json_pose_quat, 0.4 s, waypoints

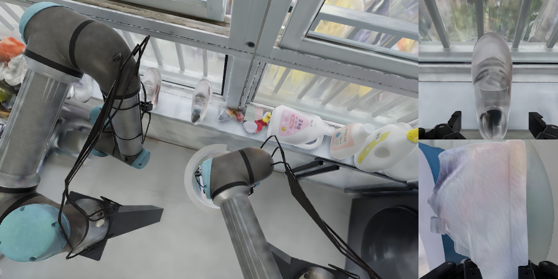R 321 74 -267, 1 20 -98, -40 90 18, 42. L 509 420 138, 59 0 -81, 0 -100 0, 87. Camera 155 3 1097, 26 7 -96, 27 -96 0
{"right": {"position": [0.321, 0.074, -0.267], "rotation": [0.023, -0.201, 0.975, 0.096], "gripper": 0.042}, "left": {"position": [0.509, 0.420, 0.138], "rotation": [0.000, -0.951, -0.001, -0.308], "gripper": 0.087}}

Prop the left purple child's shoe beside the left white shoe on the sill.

{"right": {"position": [0.324, 0.075, -0.263], "rotation": [0.025, -0.201, 0.974, 0.097], "gripper": 0.001}}
